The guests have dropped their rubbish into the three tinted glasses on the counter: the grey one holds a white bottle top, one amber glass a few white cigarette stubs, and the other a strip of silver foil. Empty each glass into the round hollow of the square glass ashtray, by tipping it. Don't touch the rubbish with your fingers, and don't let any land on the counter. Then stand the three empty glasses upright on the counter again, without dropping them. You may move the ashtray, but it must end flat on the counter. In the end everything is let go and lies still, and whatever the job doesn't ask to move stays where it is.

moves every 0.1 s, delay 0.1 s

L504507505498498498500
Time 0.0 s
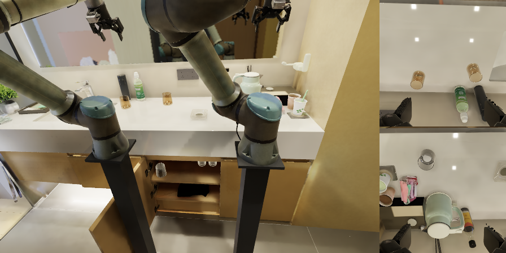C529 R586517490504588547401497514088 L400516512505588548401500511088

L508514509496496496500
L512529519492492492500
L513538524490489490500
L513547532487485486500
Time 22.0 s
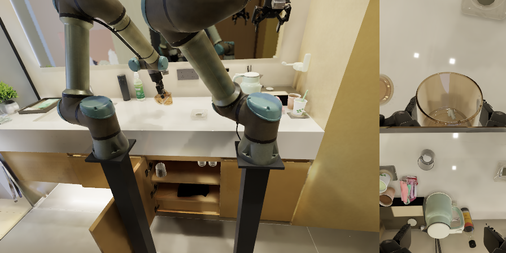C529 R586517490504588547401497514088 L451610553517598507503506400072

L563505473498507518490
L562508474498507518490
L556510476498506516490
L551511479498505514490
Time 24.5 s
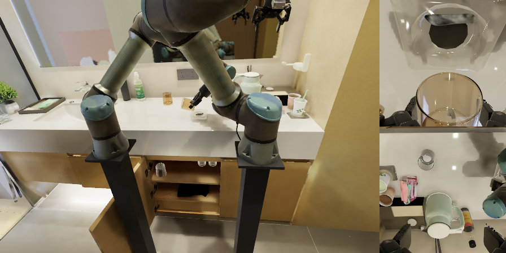C529 R586517490504588547401497514088 L492623536427568509488500401072

L505497499502500513490
L505497500501500514490
L505497500501500514490
L505497500502500514490
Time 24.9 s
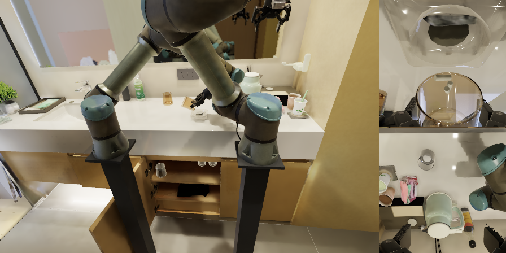C529 R586517490504588547401497514088 L493621536417554510488499401072

L505498499502500513490
L504498500502500512490
L504499500501500511490
L503499500501500506490
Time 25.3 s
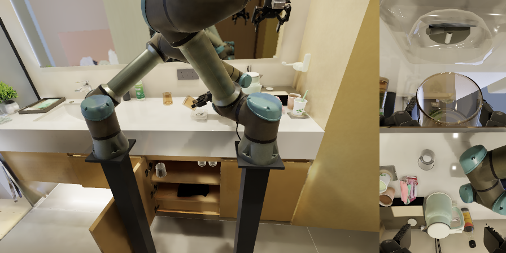C529 R586517490504588547401497514088 L495620536409540511488500401072

hold
hold
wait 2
L496491502501500497490
L492483503501500494490
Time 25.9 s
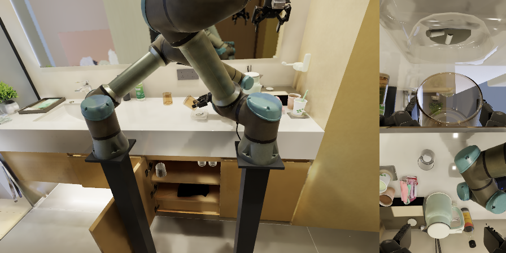C529 R586517490504588547401497514088 L495620536408536511488500401072

L476475510502499488490
L463474516502498483490
L446477523503497477490
L439481526504496473490
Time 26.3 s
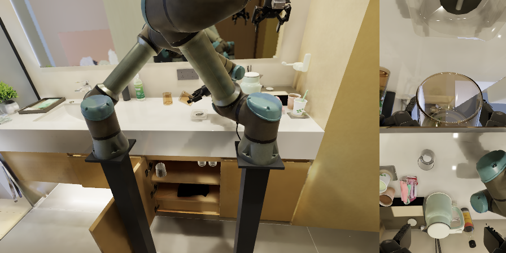C529 R586517490504588547401497514088 L484611540416554511490505401072

L435487527504496471490
L436490526504496471490
L439494525504496471490
L440495525504496471490
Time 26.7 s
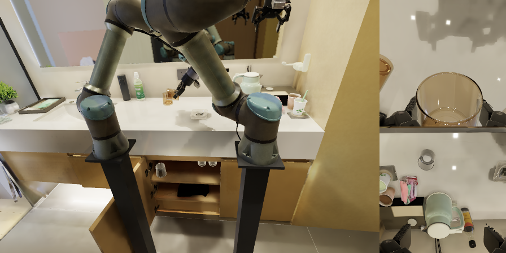C529 R586517490504588547401497514088 L464607549437577511497511401072

L443497524504496471490
L443498523504497471490
L444500523504496471490
L444500523504496471490
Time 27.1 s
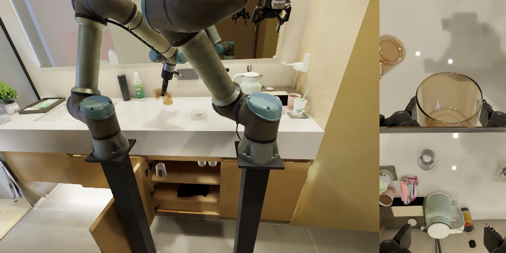C529 R586517490504588547401497514088 L443606558469594513507516401072

L445501524504496471490
L445502523504497471490
L445503523504497471490
L445505523504496471490
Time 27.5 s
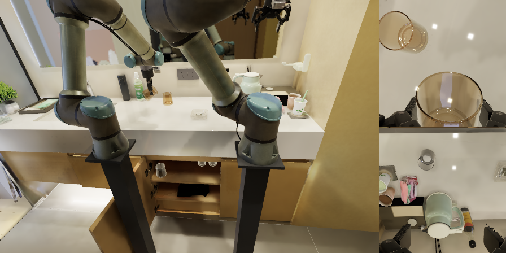C529 R586517490504588547401497514088 L423606567505598517517516403072

L444506524504496471490
L443507525504496471490
L441509525504496471490
L439510525504496471490
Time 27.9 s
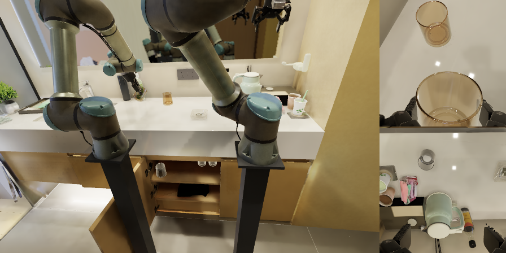C529 R586517490504588547401497514088 L403608575539589523527512405072

L437514526504496470490
L435517526504496471490
L441522524504497474490
L448524521503497478490
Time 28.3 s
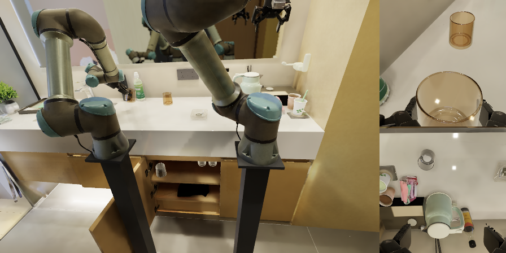C529 R586517490504588547401497514088 L380613585567568529535505407072

L464527515502498483490
L475528510501498486490
L489525504501499492490
L494521501501499496490
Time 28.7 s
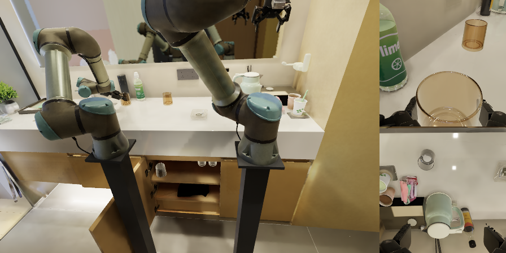C529 R586517490504588547401497514088 L368622590579552533538500408072

L498514499
L498510500
L499505500
L499503500
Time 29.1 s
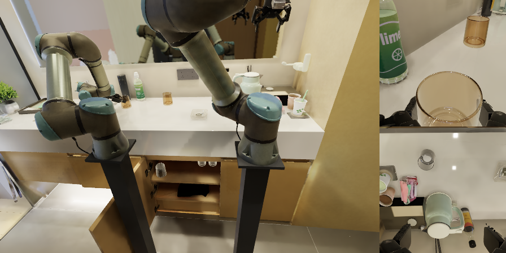C529 R586517490504588547401497514088 L367626591580550533539500408072

L499501499500500500516
L499502499499500500516
L499502499499500500516
L499501500500500500512
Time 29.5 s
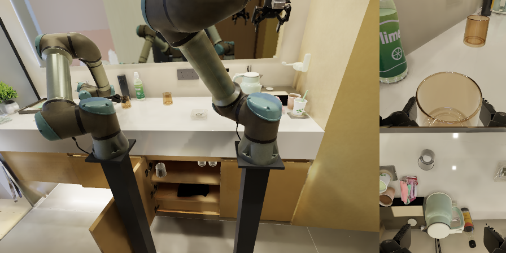C529 R586517490504588547401497514088 L367627590580550533538500408082

hold
hold
hold
hold
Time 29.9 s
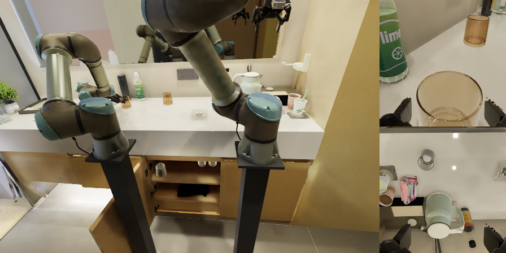C529 R586517490504588547401497514088 L367627590580550533538500408088

R502507500499503503500 L498494499
R504514500498505505500 L496488499
R508527500497510511500 L493475497
R510534499496513513500 L491467496
R512541499495518518500 L487457494
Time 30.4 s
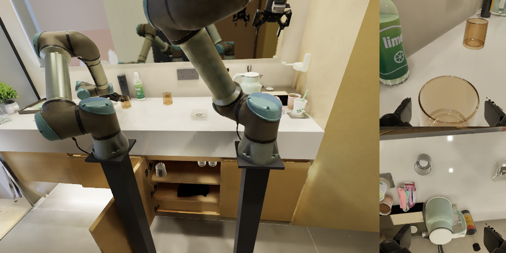C529 R587523490500590544403490522088 L365622590580550533538500408088

R513543498494519519500 L484454494
R514542498494521521500 L480452492
R514541497494521521500 L478453491
R513539498494521521500 L479457491
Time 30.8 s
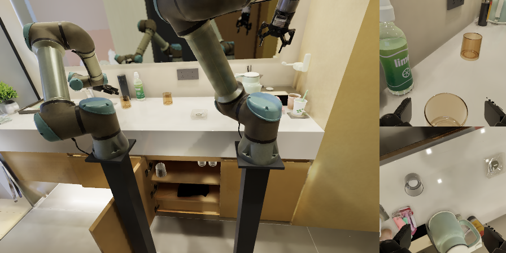C529 R592538489489591539416470546088 L359607587580550533538499408088

R513539498494521521500 L481461493
R512537498494521521500 L485469495
R512536498495521521500 L487474495
R512535498495520521500 L491483496
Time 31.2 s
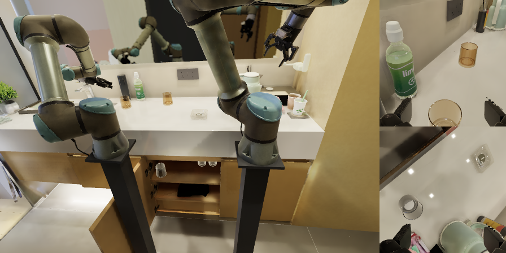C529 R597552489475589538442455568088 L352594584580550533538499408088

R512536498494520521500 L494487498
R511535498494521521500 L497493500
R511535499494521521500 L499496500
R511535499494521521500 L500498500
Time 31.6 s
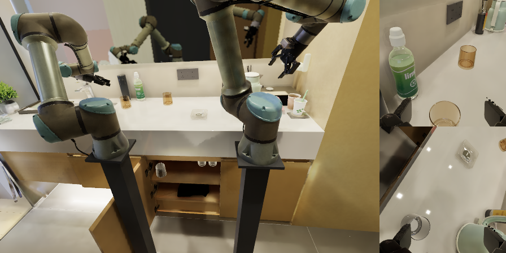C529 R601566488461582540479449583088 L350590584580550533538500408088

R512535499494520521500
R511535499494521521500
R511535500494521521500
R510537501494521521500
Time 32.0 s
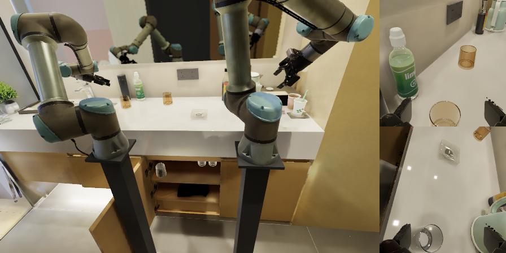C529 R605577488452575545510453588088 L350590584580550533538500408088

R510537501494520521500
R510539502494521521500
R510539502494521521500
R508542504494521521500
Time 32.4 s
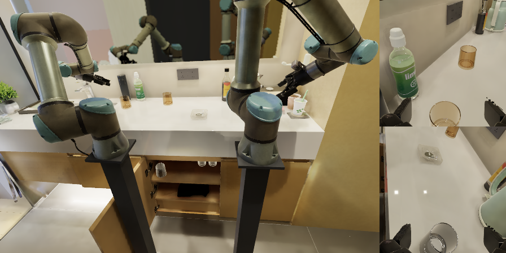C529 R609591488446565553543467584088 L350590584580550533539500408088

R507542505495520521500
R504541507495519519500
R502538507495517517500
R498531508496513514500
